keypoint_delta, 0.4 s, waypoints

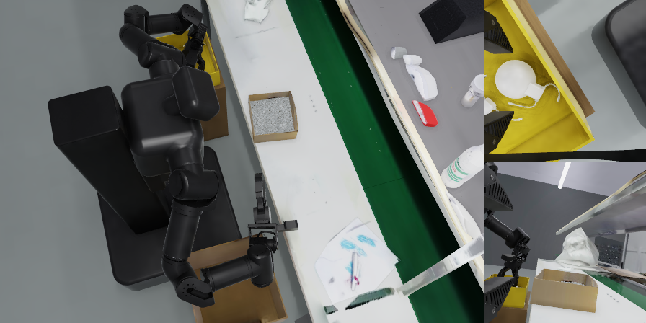R 63 1565 590, -5 -4 100, 15 99 5, 85. L -248 1839 1229, -20 98 -5, -95 -18 25, 77. Camera 1721, 0 92 38, 100 0 0

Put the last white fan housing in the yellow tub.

R500500500500496500501505500 L491413513506500501497499502
